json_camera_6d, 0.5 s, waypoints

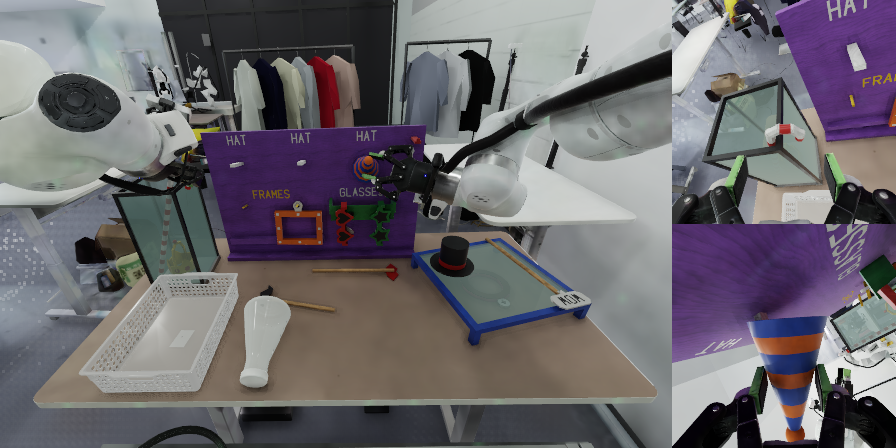R 86 -147 758, -88 -29 38, -31 95 2, 46. L -363 -104 659, -23 8 97, 94 26 21, 74. Camera 558, -4 -87 -48
{"right": {"position": [0.086, -0.147, 0.758], "rotation": [0.367, 0.099, 0.925, -0.308, 0.951, 0.020], "gripper": 0.046}, "left": {"position": [-0.363, -0.104, 0.659], "rotation": [0.236, -0.962, 0.137, 0.943, 0.261, 0.206], "gripper": 0.074}}

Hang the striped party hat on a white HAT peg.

{"right": {"position": [0.085, -0.147, 0.761], "rotation": [0.365, 0.093, 0.926, -0.296, 0.955, 0.021], "gripper": 0.076}, "left": {"position": [-0.362, -0.103, 0.658], "rotation": [0.237, -0.962, 0.136, 0.944, 0.261, 0.201], "gripper": 0.074}}
